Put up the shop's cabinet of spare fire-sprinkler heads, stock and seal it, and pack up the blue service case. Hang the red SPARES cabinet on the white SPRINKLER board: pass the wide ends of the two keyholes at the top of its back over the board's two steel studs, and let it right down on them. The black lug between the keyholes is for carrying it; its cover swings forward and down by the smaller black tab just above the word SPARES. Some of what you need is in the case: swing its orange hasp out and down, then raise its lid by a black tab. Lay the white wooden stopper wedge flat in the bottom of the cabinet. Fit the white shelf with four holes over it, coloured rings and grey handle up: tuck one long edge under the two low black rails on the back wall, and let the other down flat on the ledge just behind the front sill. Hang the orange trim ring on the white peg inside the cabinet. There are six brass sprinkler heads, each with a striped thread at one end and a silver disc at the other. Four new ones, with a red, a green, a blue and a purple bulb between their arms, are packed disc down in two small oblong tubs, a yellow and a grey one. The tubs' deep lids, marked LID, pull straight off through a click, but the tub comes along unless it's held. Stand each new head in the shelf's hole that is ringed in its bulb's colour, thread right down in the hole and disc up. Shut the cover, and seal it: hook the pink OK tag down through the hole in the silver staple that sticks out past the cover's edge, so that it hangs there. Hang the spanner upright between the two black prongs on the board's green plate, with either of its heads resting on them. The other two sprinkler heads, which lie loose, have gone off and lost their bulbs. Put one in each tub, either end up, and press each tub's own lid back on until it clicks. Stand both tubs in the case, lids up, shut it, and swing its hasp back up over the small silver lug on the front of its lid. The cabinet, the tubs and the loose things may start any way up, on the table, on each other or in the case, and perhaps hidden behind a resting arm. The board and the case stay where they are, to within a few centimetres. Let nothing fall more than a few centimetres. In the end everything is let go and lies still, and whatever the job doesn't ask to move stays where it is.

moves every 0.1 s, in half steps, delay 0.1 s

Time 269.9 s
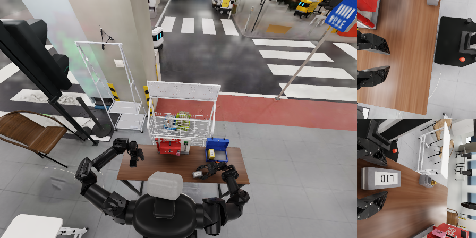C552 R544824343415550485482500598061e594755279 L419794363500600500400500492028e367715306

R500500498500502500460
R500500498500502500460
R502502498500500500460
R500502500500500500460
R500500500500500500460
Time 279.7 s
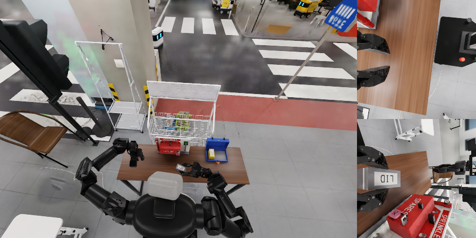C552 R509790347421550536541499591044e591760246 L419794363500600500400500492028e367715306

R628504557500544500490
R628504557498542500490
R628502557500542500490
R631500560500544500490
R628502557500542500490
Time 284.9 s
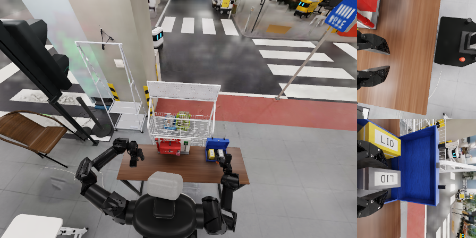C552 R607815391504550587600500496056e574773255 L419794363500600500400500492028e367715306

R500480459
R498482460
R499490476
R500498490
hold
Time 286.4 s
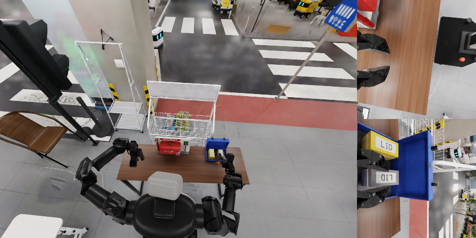C552 R608806388503554584600501495032e577770256 L419794363500600500400500492028e367715306

R522392596492500500500
R523396591492500500500
R518416574494500499500
R515432560496500499500
R507468531
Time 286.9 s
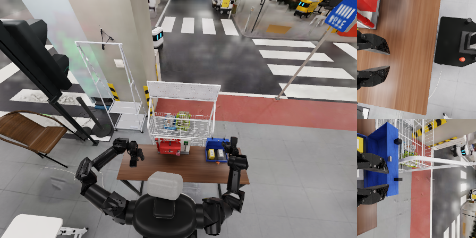C552 R613785407504561579600501495027e587760282 L419794363500600500400500492028e367715306

R503484514
hold
hold
hold
R501510516
R502522530
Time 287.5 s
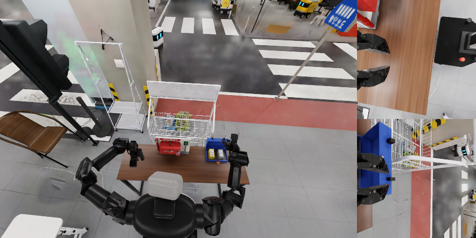C552 R614782410503562579600501495027e588757286 L419794363500600500400500492028e367715306

R500524531
R499520527
R501514522
R500514520
R499508513
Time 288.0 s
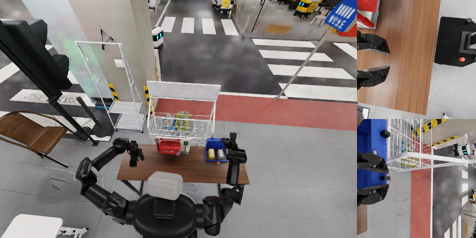C552 R614787417504562579600501495027e587755291 L419794363500600500400500492028e367715306

R499502504
hold
hold
R498500500500500500495
R498500500500500500495
R500500502500500500494
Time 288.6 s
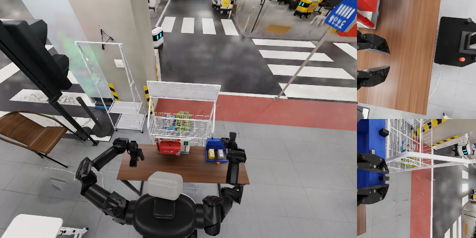C552 R614788418504562579600501495025e587755292 L419794363500600500400500492028e367715306

R500500500500500500494
R500500500500500500494
R500500500500500500494
R500500500500500500494
R500500500500500500494
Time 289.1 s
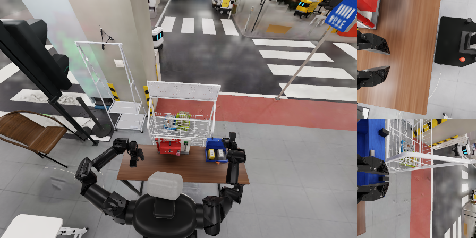C552 R614788418504562579600501495016e587755292 L419794363500600500400500492028e367715306

R500500500500500500494
R500500500500500500495
R500500500500500500495
R500500500500500500495
R500500500500500500495
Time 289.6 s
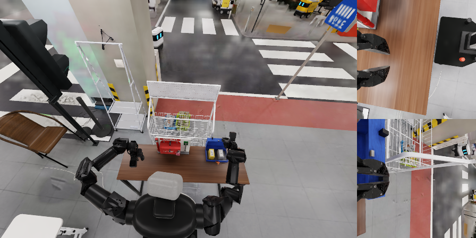C552 R614788418503562579600501495010e587755292 L419794363500600500400500492028e367715306

R500500500500500500495
R500500500500500500507
R499492474504500499500
R497486447506500501500
R498488431508500500500
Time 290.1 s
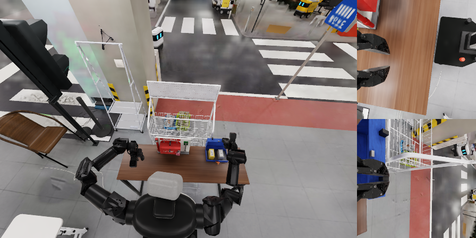C552 R614786415504560580600501495010e587757288 L419794363500600500400500492028e367715306

R497494429510500500500
R497504425510500500500
R497510425508500500500
R497520425508500498500
R497526427508500498500
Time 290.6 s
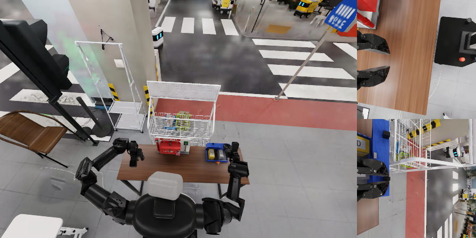C552 R613785398504553585600501495010e585765269 L419794363500600500400500492028e367715306

R497536429506500501500
R498542431506500501500
R497550435506502501500
R497556437506502501500
R496562444506500501500
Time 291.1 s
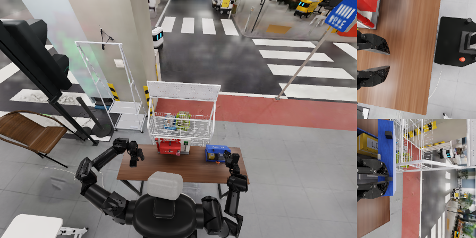C552 R612792383504545589600500495010e577770249 L419794363500600500400500492028e367715306

R497568446506500501500
R498576453506500501500
R497580458505502503500
R498572470502502502500
R500558480e503494483
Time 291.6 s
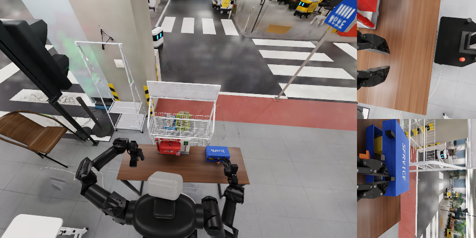C552 R612807373505538592600500495010e569772237 L419794363500600500400500492028e367715306

R499544488e516490487
R498540488
R498526492
R499514496
R500506498
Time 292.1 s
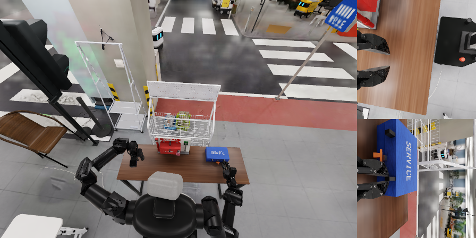C552 R612815370505538592600500495010e569771236 L419794363500600500400500492028e367715306

R500504498
R500504498
R500504498
R500504498
R500504498
R500504498
hold
R500502498500500500516
R500502498500500500516
R500498500502500502513
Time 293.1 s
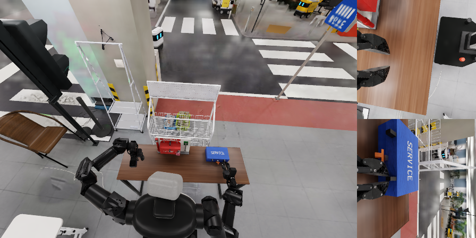C552 R612816370505538592600500495016e569771235 L419794363500600500400500492028e367715306

R500496502502500500506
R500496502
R500496502
hold
hold
